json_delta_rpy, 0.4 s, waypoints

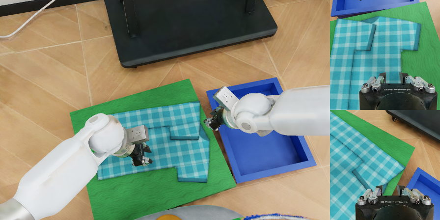R 523 -220 203, 46 16 -87, 55 -82 15, 32. L 447 -6 165, 6 -39 -92, -99 6 -9, 32. Camera 65 40 1208, 46 -11 -88, -24 -97 0

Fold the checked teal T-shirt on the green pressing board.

{"right": {"position": {"x": 6.8, "y": -7.3, "z": 5.6}, "rotation": {"roll": 1.6, "pitch": 5.4, "yaw": -15.2}}, "left": {"position": {"x": -19.9, "y": -27.3, "z": -16.6}, "rotation": {"roll": 0.7, "pitch": 5.1, "yaw": 0.3}, "grip": 0.32}}
